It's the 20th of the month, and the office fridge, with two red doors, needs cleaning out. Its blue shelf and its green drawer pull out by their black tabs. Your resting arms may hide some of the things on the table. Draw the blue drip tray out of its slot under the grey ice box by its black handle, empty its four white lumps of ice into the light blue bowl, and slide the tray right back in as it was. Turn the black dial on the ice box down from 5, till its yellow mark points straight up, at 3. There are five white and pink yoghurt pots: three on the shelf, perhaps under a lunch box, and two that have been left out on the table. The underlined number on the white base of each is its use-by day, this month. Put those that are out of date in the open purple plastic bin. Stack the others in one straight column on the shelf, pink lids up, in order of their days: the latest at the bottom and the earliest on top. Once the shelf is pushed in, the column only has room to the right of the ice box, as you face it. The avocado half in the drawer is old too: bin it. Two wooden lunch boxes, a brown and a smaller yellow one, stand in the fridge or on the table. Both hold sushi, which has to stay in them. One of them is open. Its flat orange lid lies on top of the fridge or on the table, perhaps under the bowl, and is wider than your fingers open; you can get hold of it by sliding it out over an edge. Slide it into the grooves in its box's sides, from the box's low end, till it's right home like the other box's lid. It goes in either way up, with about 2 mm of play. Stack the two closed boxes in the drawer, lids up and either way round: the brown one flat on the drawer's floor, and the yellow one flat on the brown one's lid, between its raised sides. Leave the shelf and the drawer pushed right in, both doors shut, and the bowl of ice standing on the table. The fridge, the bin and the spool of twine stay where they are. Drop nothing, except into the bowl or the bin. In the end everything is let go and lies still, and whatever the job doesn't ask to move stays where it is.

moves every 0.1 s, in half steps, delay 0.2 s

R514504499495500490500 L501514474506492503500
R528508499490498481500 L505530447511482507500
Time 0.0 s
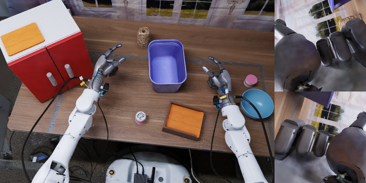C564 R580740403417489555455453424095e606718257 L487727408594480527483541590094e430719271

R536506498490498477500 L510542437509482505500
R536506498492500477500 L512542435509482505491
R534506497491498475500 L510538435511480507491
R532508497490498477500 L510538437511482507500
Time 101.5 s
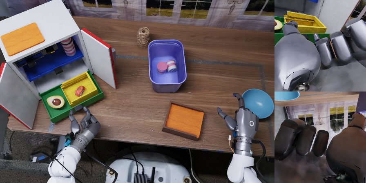C564 R597738353477557578428544447076e623700209 L438750351465481591581543540048e446714203

L501488494511516533500
L499488492511516533500
L499490492511516533500
L497488494511516533500
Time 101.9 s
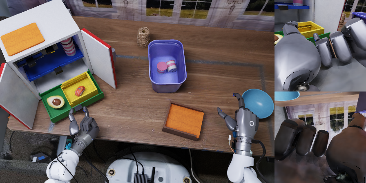C564 R597738353477557578428544447076e623700209 L439747350482466592573559536046e439711201

L497490494509516533500
L498490496509514533500
L500490496511514533500
L502490496511516533500
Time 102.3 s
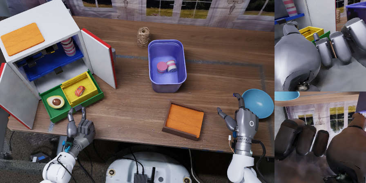C564 R597738353477557578428544447076e623700209 L439744349502457590560573534046e433707201

L500494496509516535500
L498494498509514535500
L498494498509514533500
L500496498509514533495
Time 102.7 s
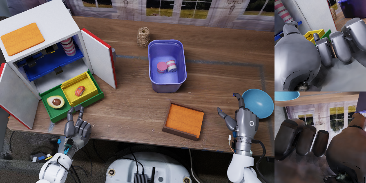C564 R597738353477557578428544447076e623700209 L439742349523453585544583534046e427705201

L500498500507514533495
L498498500507514533500
L496496502509514535500
L496500502509512535500
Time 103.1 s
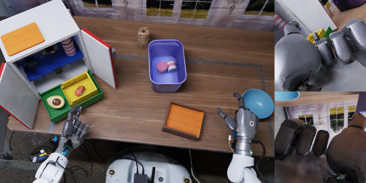C564 R597738353477557578428544447076e623700209 L439741349544456579526590536041e422702203

L498500502508512535500
L500502502508512535500
L500500504508512535500
L501504506507512533495
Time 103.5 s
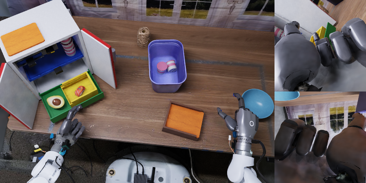C564 R597738353477557578428544447076e623700209 L439741349561466571504591540041e418700205

L501506506508512535495
L501508506506512536500
L503508506506512536500
L501510506508512535500
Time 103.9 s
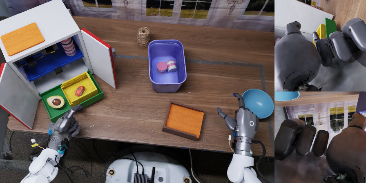C564 R597738353477557578428544447076e623700209 L439742350574480564484588546035e413697207

L501512506506510536500
L501514508506510536500
L503510508506510536500
L501510508506510536495
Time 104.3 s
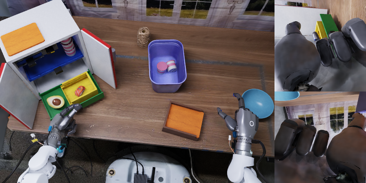C564 R597738353477557578428544447076e623700209 L440744352582499557465578552035e409695210

L503508510506512536495
L503510510506512536500
L501510510504510536500
L501510510504510536500
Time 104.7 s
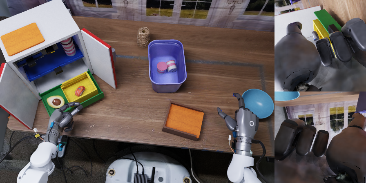C564 R597738353477557578428544447076e623700209 L440746354584519551450564558030e405692214

L503508512504512536500
L501508512504512536500
L501508512504512536500
L503508514502512536495
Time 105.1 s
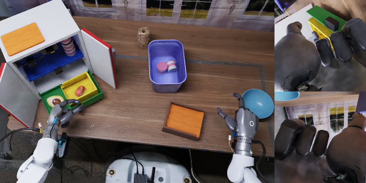C564 R597738353477557578428544447076e623700209 L439747357580540546440547564030e401689219

L503506514500512536495
L502502516502512538500
L500500518502512538500
L502500520500512536500
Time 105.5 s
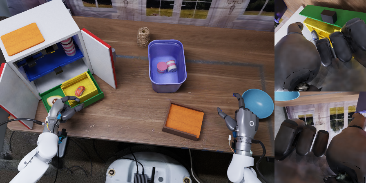C564 R597738353477557578428544447076e623700209 L439748360570560540435529570025e397684226

L502498522500512536500e486482542
L500496524500512538496e488482545
L502498524498510536500
L504496516500506520500
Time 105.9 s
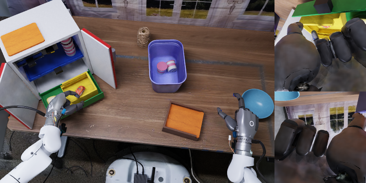C564 R597738353477557578428544447076e623700209 L438749363554577535435511575023e393680234

L503496514500506518500
L499502512498506524500
L502494516500508524500
L501496514498508522500e500500524
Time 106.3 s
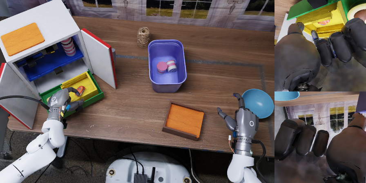C564 R597738353477557578428544447076e623700209 L438749367541586532437501578021e392677242

L499498514498508524500e502506524
L502498516500506522500
L503500510499504514500
L503498506
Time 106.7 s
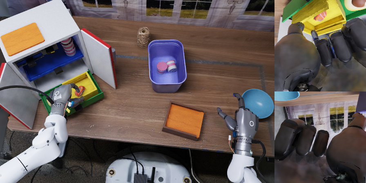C564 R597738353477557578428544447076e623700209 L438748369528591530442491581021e392675247

Le501512494
Le503512492
hold
hold
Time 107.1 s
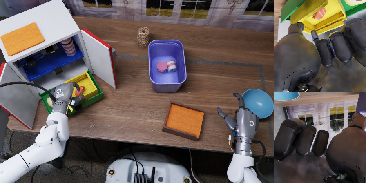C564 R597738353477557578428544447076e623700209 L438748370526592529443490582021e392675249

hold
hold
hold
hold
hold
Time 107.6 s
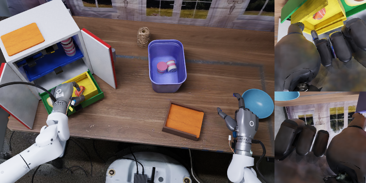C564 R597738353477557578428544447076e623700209 L438748370526592529443490582021e392676249

L507530505
L511560511
L511560507
L507536505e514542495
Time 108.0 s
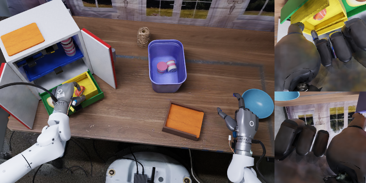C564 R597738353477557578428544447076e623700209 L439753371525592530443489582021e393678250

L505516506e511536487
L502512502500500498481
L498508502500502500481
L498506500
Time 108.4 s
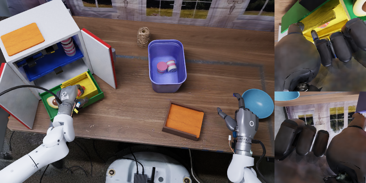C564 R597738353477557578428544447076e623700209 L441758372526592529443490582006e395684251

L498506498e505514491
L498476498e499500488
L498444498
L500422502
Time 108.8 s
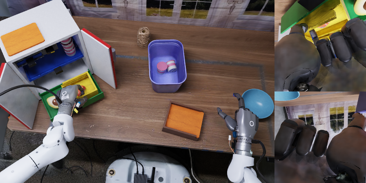C564 R597738353477557578428544447076e623700209 L441758372526592528444491582005e394684250

L501416506
L500450502
L500478504e501506492
Le503512494
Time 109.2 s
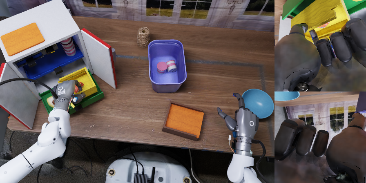C564 R597738353477557578428544447076e623700209 L441744372526592529444490582005e393680249

hold
hold
hold
hold
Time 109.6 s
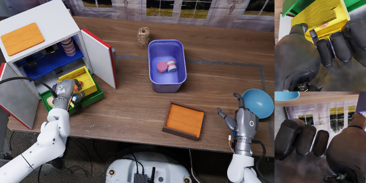C564 R597738353477557578428544447076e623700209 L441744372526592529444490582005e393681248

L523488486
L545478469502502498497
L563474462502504496497
L558484454500504498497
L557488450500506498497
L553494449500506498497e504512481
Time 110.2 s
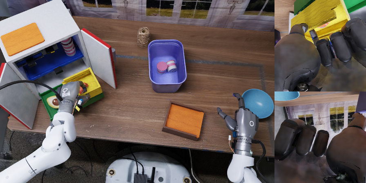C564 R597738353477557578428544447076e623700209 L450739366527592529445490583005e393682246

L551502445498506498497e504514480
L550510441498508498497
L548512439498508500497
L544516437498506500497
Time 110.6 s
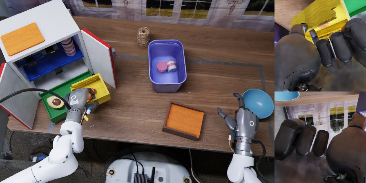C564 R597738353477557578428544447076e623700209 L460738355529591529449490585005e394683244

L546518435498508500497
L542520440498508500497
L534530440498506500497
L528540437e507514473
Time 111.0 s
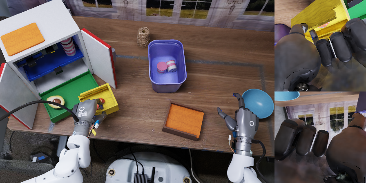C564 R597738353477557578428544447076e623700209 L469740344530591528453489587005e394683241

L523542446496504500497e507514473
L509554453
L498562460
L490566459
